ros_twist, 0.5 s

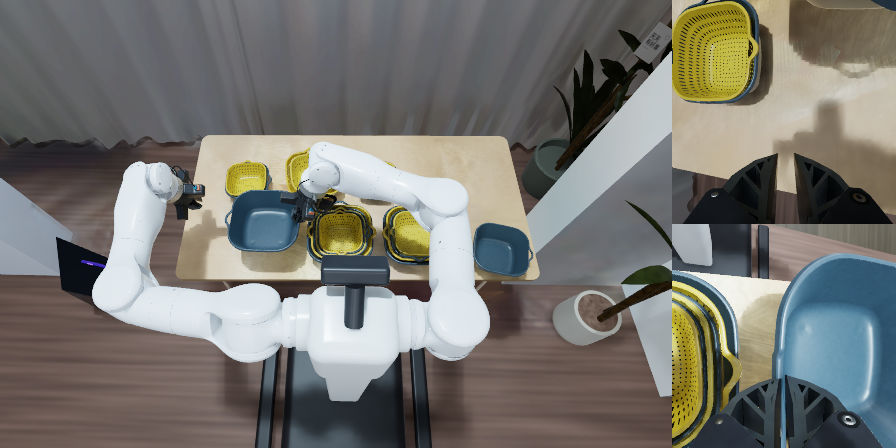R 383 152 169, -17 33 -93, 2 94 33, 2. L 446 471 151, 29 -19 -94, -96 -7 -28, 12. Camera -193 31 1240, 46 0 -89, 1 -100 0

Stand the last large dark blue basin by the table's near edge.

right_twist: {linear: {x: -0.003, y: 0.014, z: -0.071}, angular: {x: 0.01, y: 0.00, z: 0.03}}
right_gripper: {position: 0.000}
left_twist: {linear: {x: 0.000, y: 0.000, z: 0.000}, angular: {x: 0.00, y: 0.00, z: 0.00}}
left_gripper: {position: 0.011}
